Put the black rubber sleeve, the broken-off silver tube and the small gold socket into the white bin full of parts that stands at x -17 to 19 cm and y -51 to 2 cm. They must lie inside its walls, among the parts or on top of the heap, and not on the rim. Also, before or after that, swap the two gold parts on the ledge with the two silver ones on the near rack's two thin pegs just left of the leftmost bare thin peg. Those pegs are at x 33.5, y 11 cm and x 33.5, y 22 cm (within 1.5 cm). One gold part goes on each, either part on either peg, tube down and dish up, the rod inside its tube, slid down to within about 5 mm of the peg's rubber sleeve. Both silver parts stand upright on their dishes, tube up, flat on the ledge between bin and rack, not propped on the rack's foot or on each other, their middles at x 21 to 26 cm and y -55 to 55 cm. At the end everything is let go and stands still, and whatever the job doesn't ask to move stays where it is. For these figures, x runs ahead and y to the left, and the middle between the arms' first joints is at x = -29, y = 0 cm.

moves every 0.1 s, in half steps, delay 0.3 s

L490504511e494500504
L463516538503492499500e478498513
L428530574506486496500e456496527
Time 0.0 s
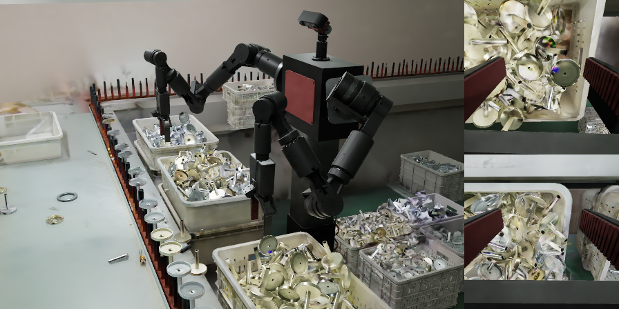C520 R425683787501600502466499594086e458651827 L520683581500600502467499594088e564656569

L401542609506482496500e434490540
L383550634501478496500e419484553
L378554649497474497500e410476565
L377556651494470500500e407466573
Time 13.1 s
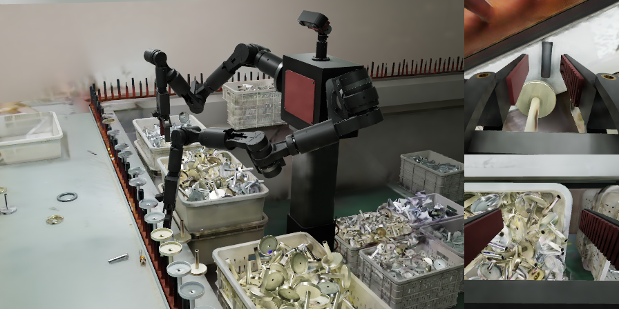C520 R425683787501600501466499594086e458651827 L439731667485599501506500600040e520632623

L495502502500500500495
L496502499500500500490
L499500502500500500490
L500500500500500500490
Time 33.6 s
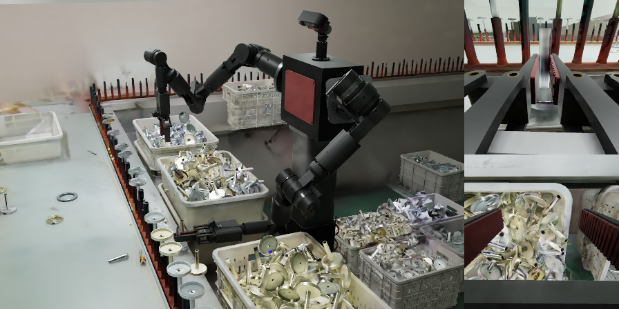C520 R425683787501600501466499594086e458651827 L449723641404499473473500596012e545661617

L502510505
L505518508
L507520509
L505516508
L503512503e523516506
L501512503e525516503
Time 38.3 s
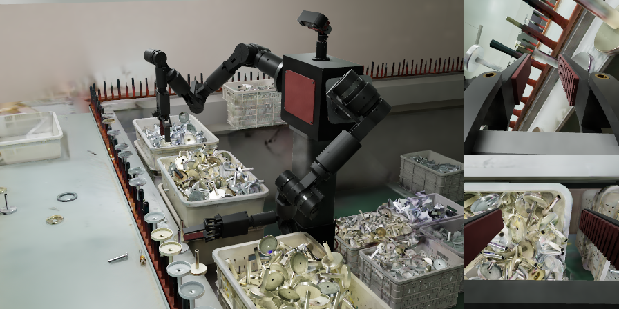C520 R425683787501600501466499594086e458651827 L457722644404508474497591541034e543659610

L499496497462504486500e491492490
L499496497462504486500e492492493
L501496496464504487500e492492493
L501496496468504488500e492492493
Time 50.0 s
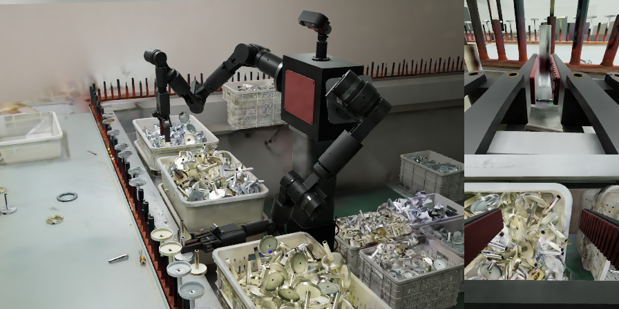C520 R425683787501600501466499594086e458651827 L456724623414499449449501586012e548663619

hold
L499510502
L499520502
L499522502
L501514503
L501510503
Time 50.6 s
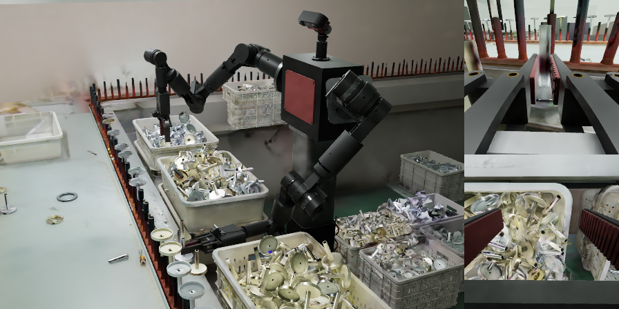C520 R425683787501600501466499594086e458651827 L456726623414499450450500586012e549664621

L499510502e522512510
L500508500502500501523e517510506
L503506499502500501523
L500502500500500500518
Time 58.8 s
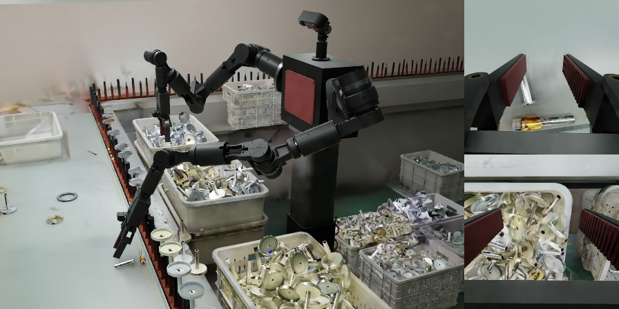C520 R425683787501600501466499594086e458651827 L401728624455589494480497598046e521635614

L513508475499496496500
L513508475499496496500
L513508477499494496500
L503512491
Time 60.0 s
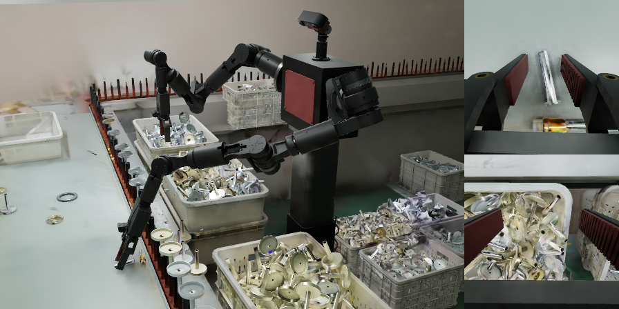C520 R425683787501600501466499594086e458651827 L405734617460591490474499597041e520633618

L500500500500500500490
L498500499500500500491
L499500502500500500495
hold
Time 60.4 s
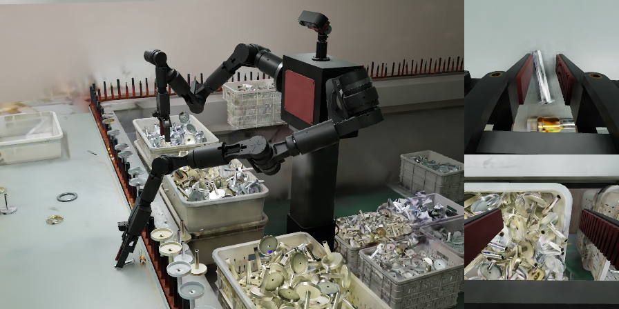C520 R425683787501600501466499594086e458651827 L404734618459591491475499597027e520633618

hold
hold
hold
L501502496
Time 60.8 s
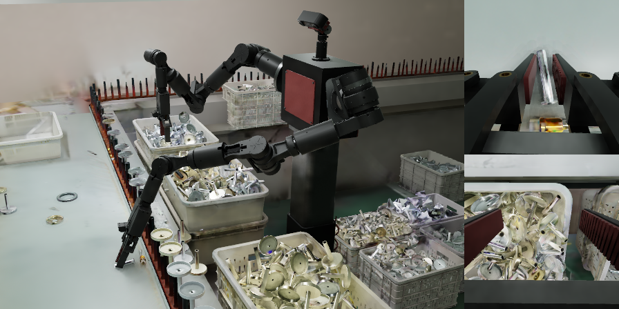C520 R425683787501600501466499594086e458651827 L405734617459591491475499597020e520633618

L502506494
L501506496500500500495
L501502498500500500495
L500500500500500500491
L500500500500500500492
L500500500500500500493
L500500500500500500495
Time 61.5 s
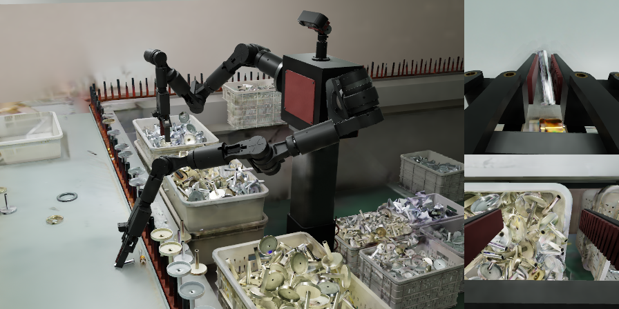C520 R425683787501600501466499594086e458651827 L404734617459591491475499597014e520634618

L502502501500500500495
L500500500500500500495
L501488498501500498505e499496491
L501476498
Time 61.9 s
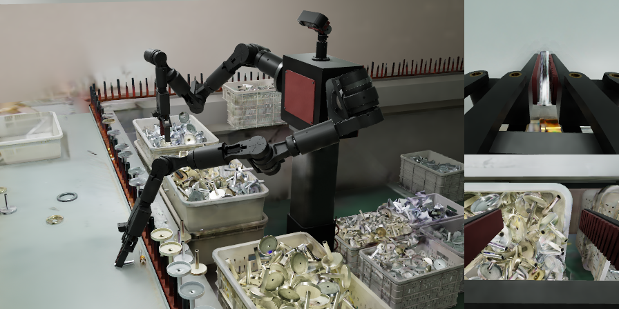C520 R425683787501600501466499594086e458651827 L404734617459591491475499597010e520634617

L501472496
L499470496
L500474494
L499486497
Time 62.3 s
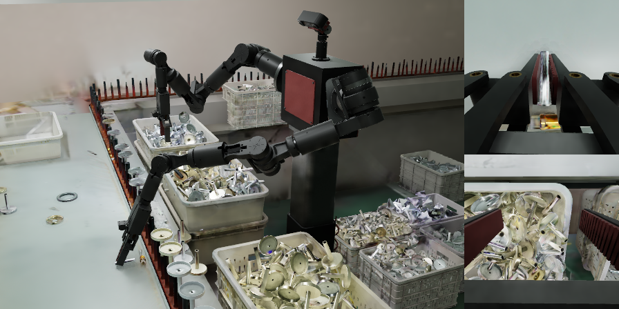C520 R425683787501600501466499594086e458651827 L405731618460591492475498597010e520633615

L499496497
hold
hold
L492486523499506502500e501502498
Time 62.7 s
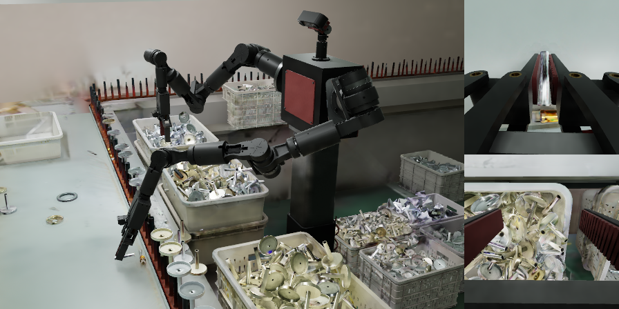C520 R425683787501600501466499594086e458651827 L405728617460591492475498597010e520634612

L475450580501522509500e499498504
L460404651501540515500e495492507
L463366706501554520500e490484516
L480340735500564523500e489482519
L506336734499564525500e491482520
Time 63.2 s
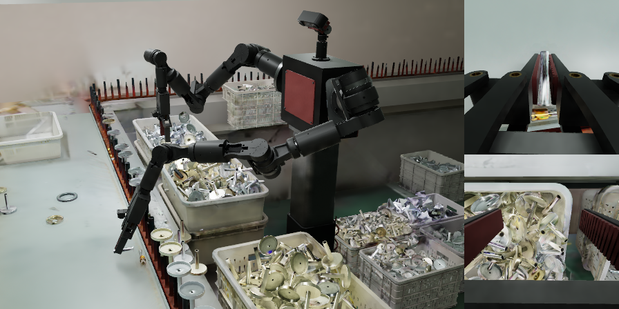C520 R425683787501600501466499594086e458651827 L401718631455589497489498599010e520633613

L530350711497558525500e491482518
L540378670499548521500e493486514
L531424603500530513500e495490509
L513470541500510506500e499496504
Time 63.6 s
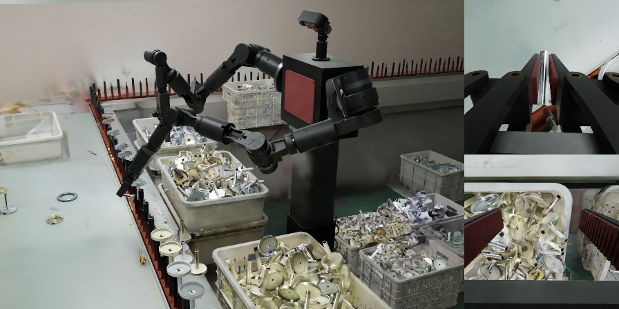C520 R425683787501600501466499594086e458651827 L399689673444581518530500595010e518630616

L504494508
hold
hold
hold
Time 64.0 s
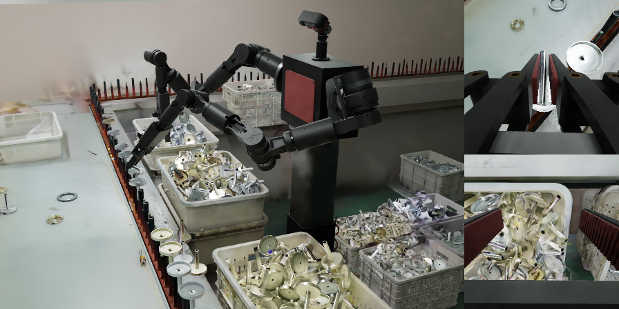C520 R425683787501600501466499594086e458651827 L405676693442576528548504588010e517628618

hold
L567548601499522497500e514526526
L720622785504564495500e547580570
L683596727506550496500e540564555
L668564670506538494500e537548543
L595530594503522497500e521526525
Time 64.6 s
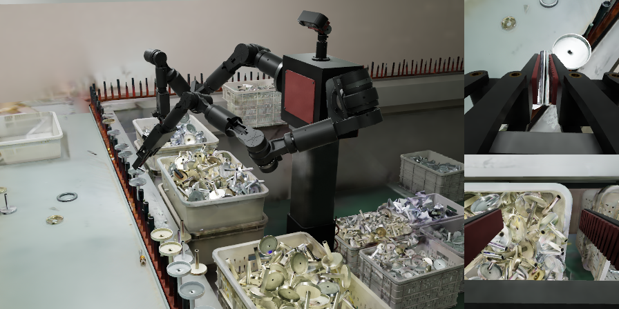C520 R425683787501600501466499594086e458651827 L422686717449577538564504577010e520632622

L543514539503508497500
hold
hold
hold
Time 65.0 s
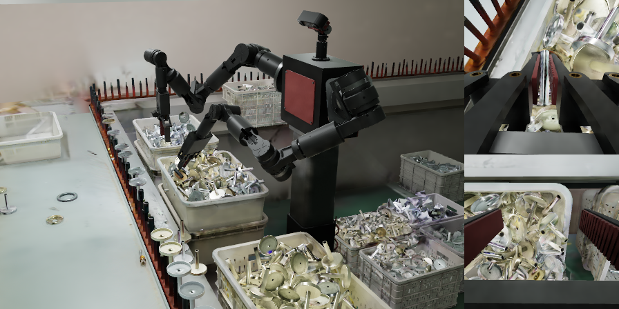C520 R425683787501600501466499594086e458651827 L446696741460577549577499564010e526641630

hold
L500512500
L500524500
L502528501
L502528501e491488488
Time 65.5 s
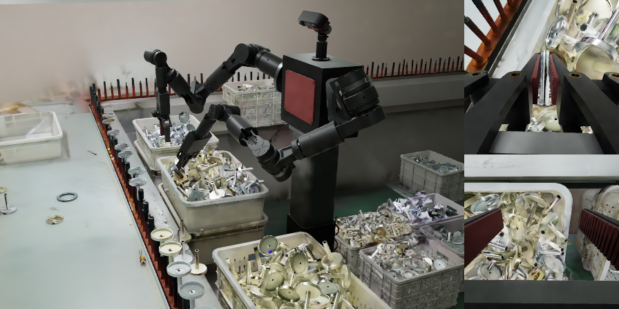C520 R425683787501600501466499594086e458651827 L445695741459577550577499564010e526641630

L502524501e487482484
L501516496497502501526
L499506496497500501526
L499504497498498499520
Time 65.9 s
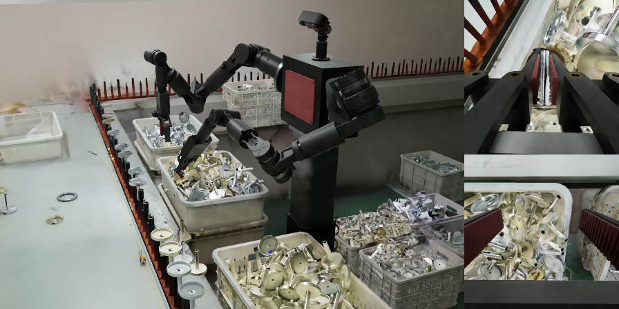C520 R425683787501600501466499594086e458651827 L445699742459576551577499564010e526641629

L500502500500500500505
hold
hold
hold
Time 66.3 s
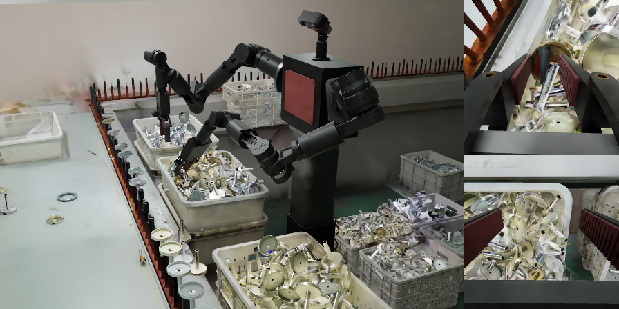C520 R425683787501600501466499594086e458651827 L445701741459577549577500564034e525640628

L501488498500500500529
L501476496500500500529
L501470496500500500521
L501470496500500500505e481472482
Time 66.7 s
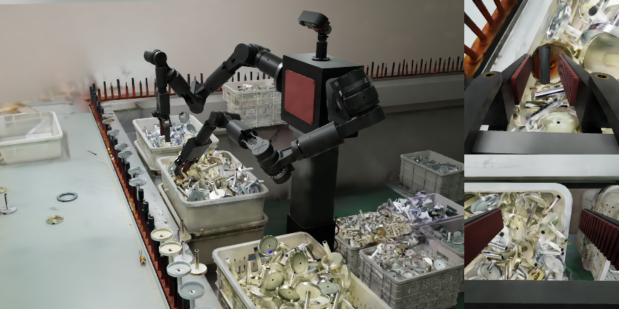C520 R425683787501600501466499594086e458651827 L445702741459577549577500564038e525640628

L502470494e480468480
L501470492
L500472494
L501480498
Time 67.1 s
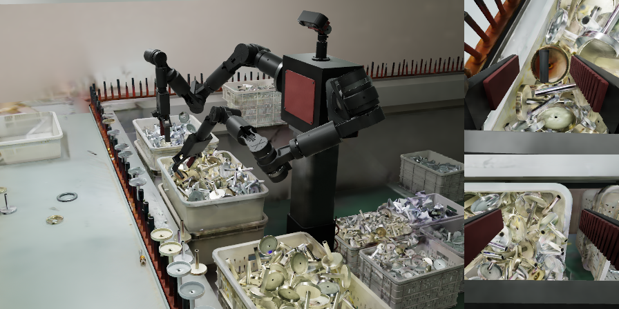C520 R425683787501600501466499594086e458651827 L445695739459577549576500564062e523637626

L500490500e493486491
Le495488492
hold
hold
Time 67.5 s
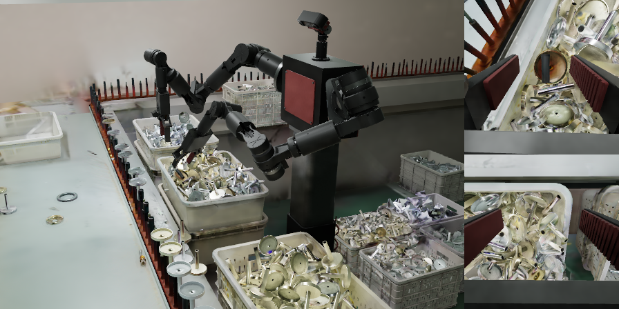C520 R425683787501600501466499594086e458651827 L446692739459577549576500565062e521634624

hold
L479502458501486492500e499500485
L437506358505450468500e496496452
L416506257512416445500e495490420
L433500210515402435500e500488400
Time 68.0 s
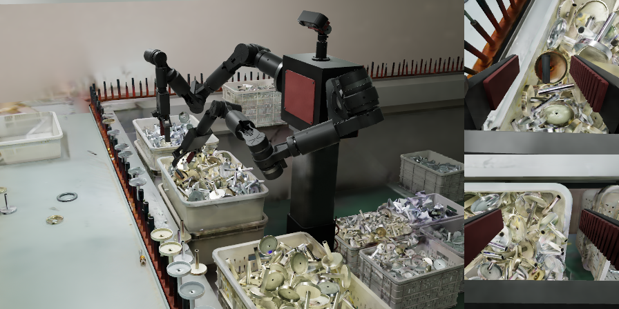C520 R425683787501600501466499594086e458651827 L445692736459578548574498567062e520633620

L473492241517412440500e506490408
L497490333512442462500e506492436
L501492432505478485500e504496472
L500498489
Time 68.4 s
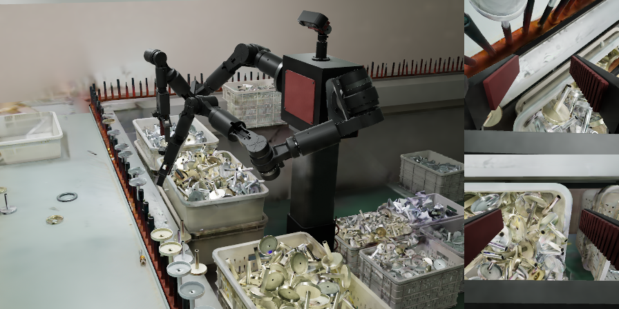C520 R425683787501600501466499594086e458651827 L433692690468589533520472594062e520631609

hold
hold
hold
hold
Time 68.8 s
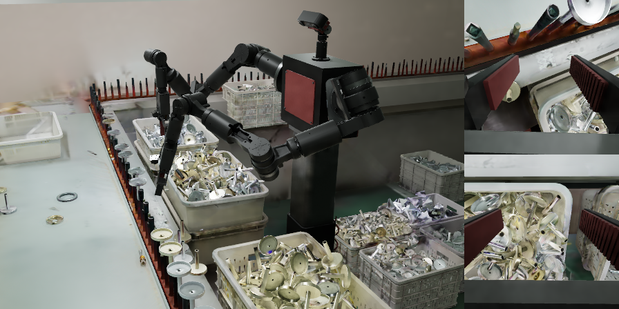C520 R425683787501600501466499594086e458651827 L432691674473591531499467594062e521629600

L481496418501476492500e503494474
L459488245505426474500e513480417
L469488293502442482500e512484432
L494482266506434479500e520478422
L514482269511428474500e522476423
L507486358507462488500e515484454
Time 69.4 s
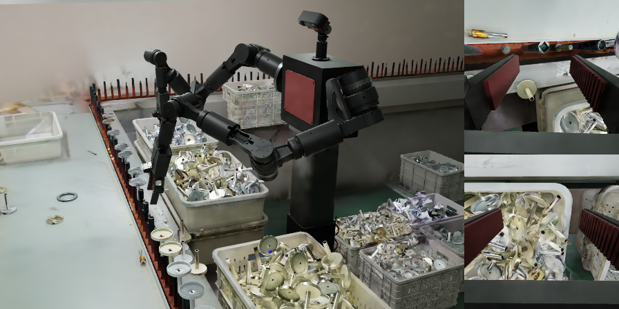C520 R425683787501600501466499594086e458651827 L428690647474593526469466589062e522628593

L504496472503494497500
hold
hold
hold
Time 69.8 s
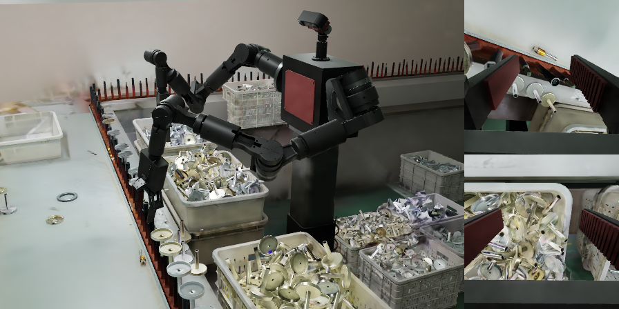C520 R425683787501600501466499594086e458651827 L429687612477595522437468571062e525625582

L494508504e498502506
L481530512502498501500e493504519
L467558520504496499500e485506535
L461584524e480508550
L464602527503496497500e478508560
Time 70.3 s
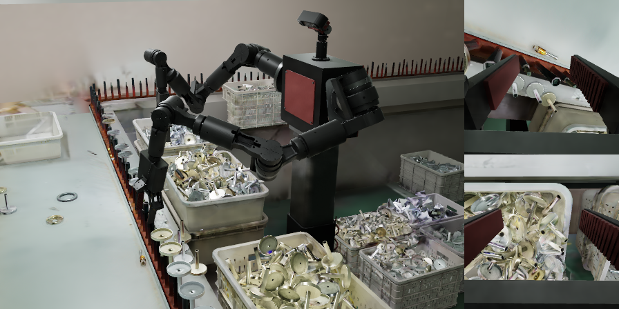C520 R425683787501600501466499594086e458651827 L427690614477595523436467570062e524625584

L473614526e480508565
L484612520499498497500e484508562
L495600513494498498500e488506557
L504580506494498498500e492506544
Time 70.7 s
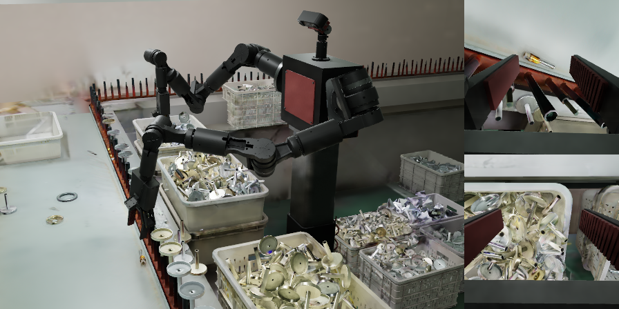C520 R425683787501600501466499594086e458651827 L420710618478594525435467568062e521627594

L505550504e496502528
L503520503e497498514
hold
hold
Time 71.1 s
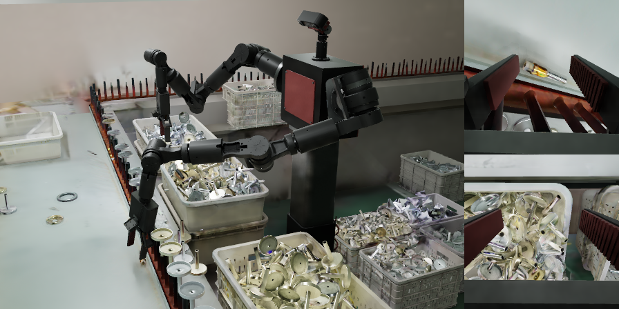C520 R425683787501600501466499594086e458651827 L419727620478595522434469568062e518628603

hold
hold
L500504506503502503516
L500508513507506505516
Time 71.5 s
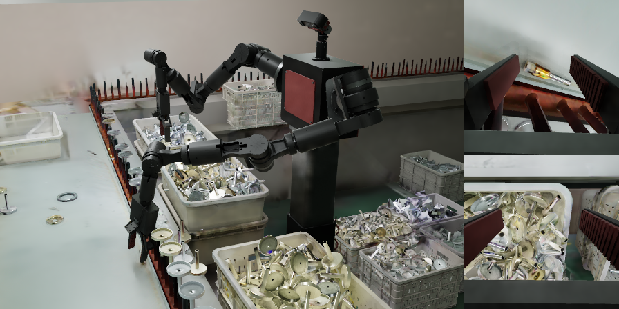C520 R425683787501600501466499594086e458651827 L419727620479595522434470568062e518628604

L502512513509506505513e511516487
L501512515509504505500
L505518508505504504500
L507522505
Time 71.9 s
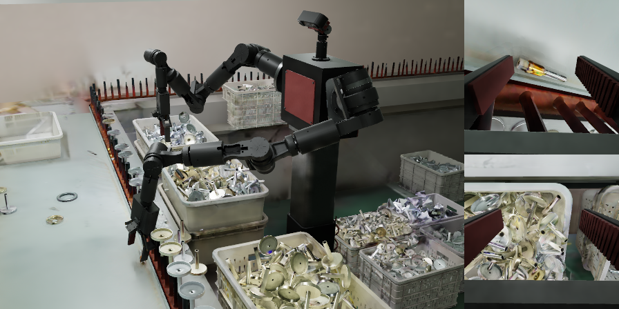C520 R425683787501600501466499594086e458651827 L419728624476594526437465570077e520630603

L508524503
L505524504
L497510509
L488498515
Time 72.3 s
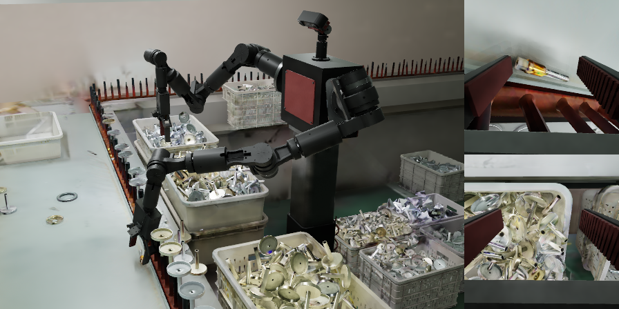C520 R425683787501600501466499594086e458651827 L419731624475593528439462570077e521633601

L487492519506510506500
L488490521512520515500
L481492510509504512500
L477500500504486506500
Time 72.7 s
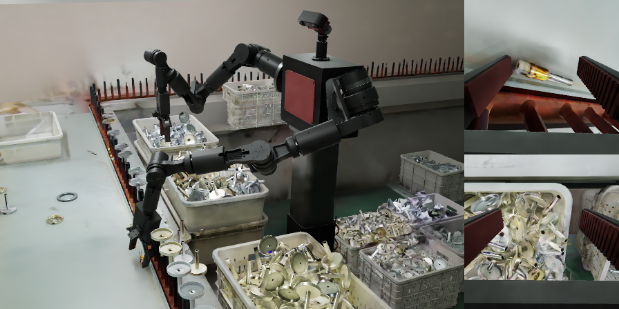C520 R425683787501600501466499594086e458651827 L418733627474592531443460572077e521632603

L477500500503486503500
L476500502501486503500
L473500503501482504500
L477500504501486504500
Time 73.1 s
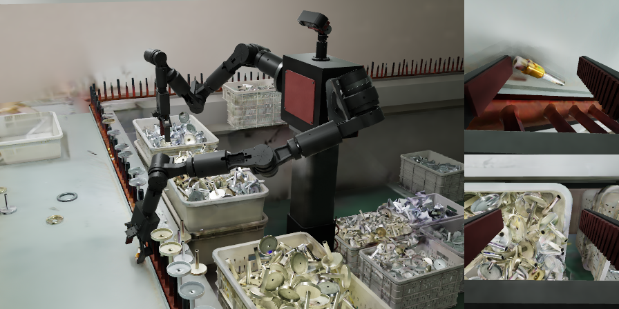C520 R425683787501600501466499594086e458651827 L414732629468588535444453568077e522634602

L480500503501488503500
L478500501503488503500
L480500501501488503500
L485500501501490503500
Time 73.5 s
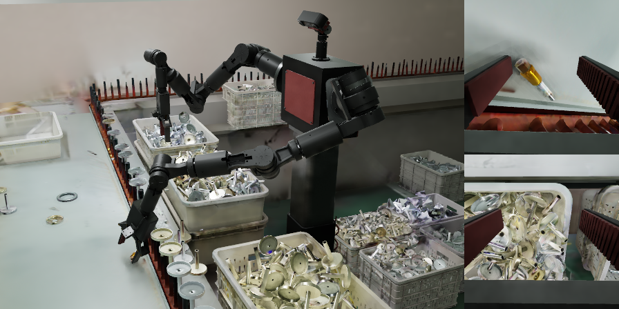C520 R425683787501600501466499594086e458651827 L409732628461587531437451560077e522635603

L496488499
L505478493
L508476495
L505484491
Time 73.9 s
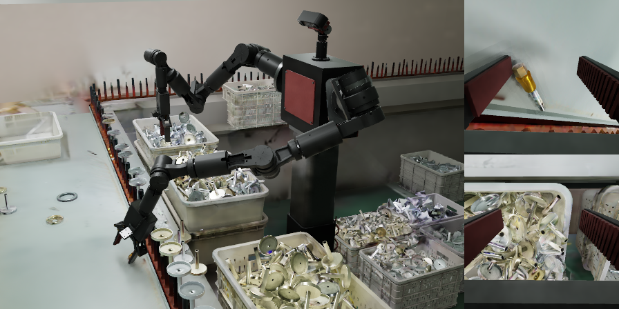C520 R425683787501600501466499594086e458651827 L405731629458586530434449555077e522635603

L504484495498500499495
L506476496500500500495
L506480496499500502495
L504494495500500500490
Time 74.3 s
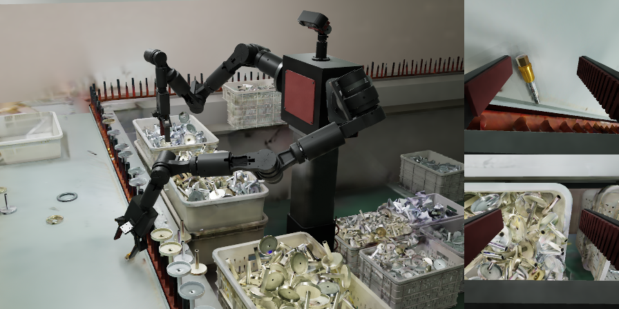C520 R425683787501600501466499594086e458651827 L406727629458586530434449555077e525637599

L501500498500502500490
L500500500500500500490
L500500500500500500490
L500500500500500500490
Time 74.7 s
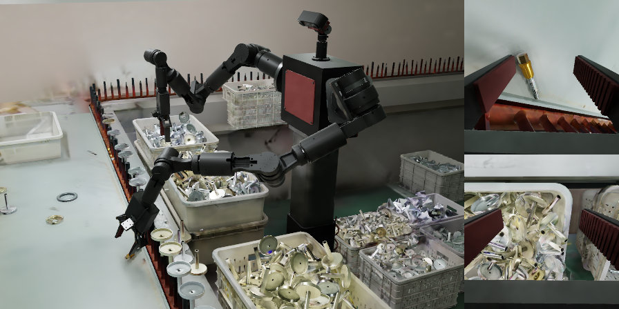C520 R425683787501600501466499594086e458651827 L407724628458586530434449555066e526638597

L500500500500500500490
hold
hold
hold
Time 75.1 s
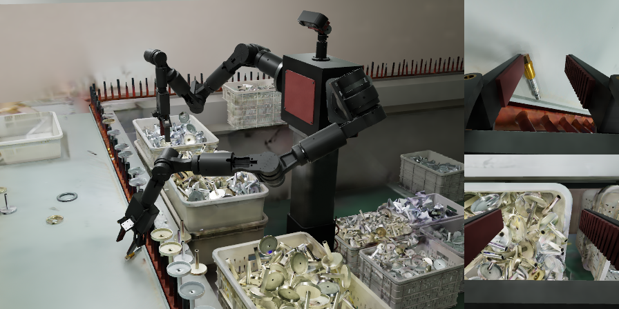C520 R425683787501600501466499594086e458651827 L407724628458586530434449555049e526638597

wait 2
L509508503487506495500
L516518508476514491500
L509510505485510495500
L510510512485510495500
L516518508476514491500
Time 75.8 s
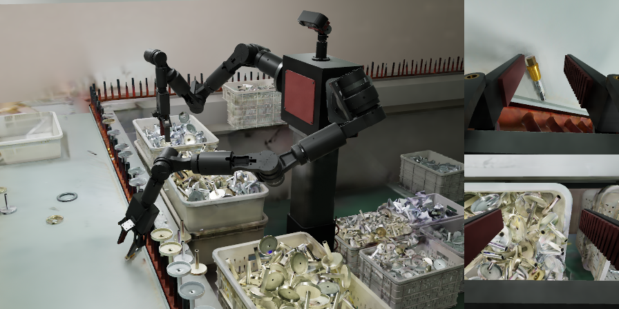C520 R425683787501600501466499594086e458651827 L409726627461588525435454560049e525637598

L510510508483510494500
L498510510
L496522505
L496522505
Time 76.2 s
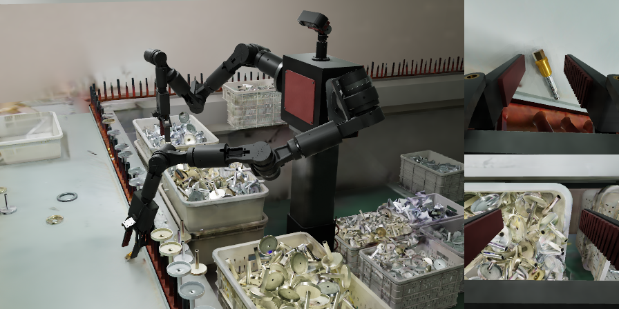C520 R425683787501600501466499594086e458651827 L412729631468593516439467572049e521633606

L498514506
L499510504
L499506502500500500495
L499502502500500500495
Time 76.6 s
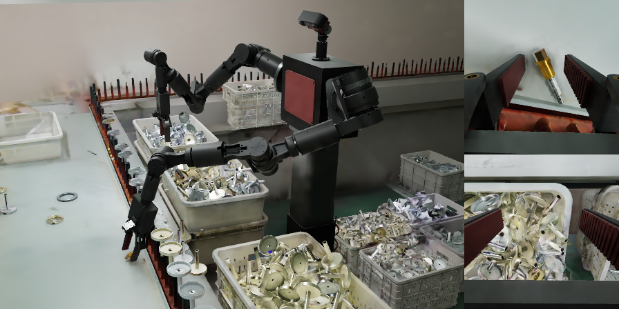C520 R425683787501600501466499594086e458651827 L411732629468594514439468572049e519632611

L499500502500500500490
L499500502500500500490
L499500502500500500490
L500500500500500500490
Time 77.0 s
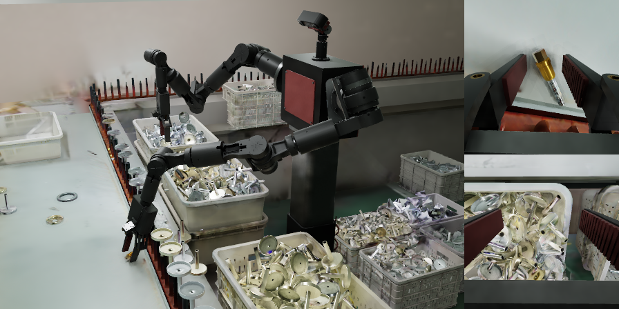C520 R425683787501600501466499594086e458651827 L411733629468594514439468572044e519631612

L500500500500500500490
L500500500500500500492
hold
hold
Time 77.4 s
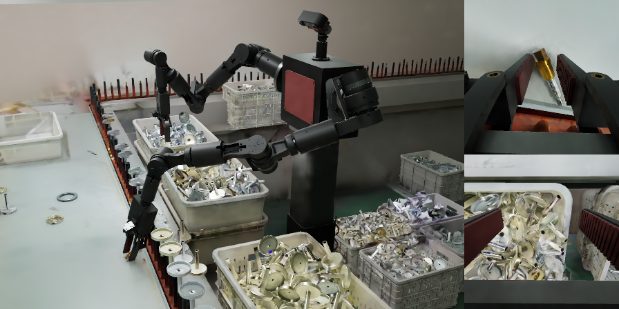C520 R425683787501600501466499594086e458651827 L411733629468594514439468572028e519631612

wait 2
L500504500
L500508500
L502506501500500500495
L502502501500500500495
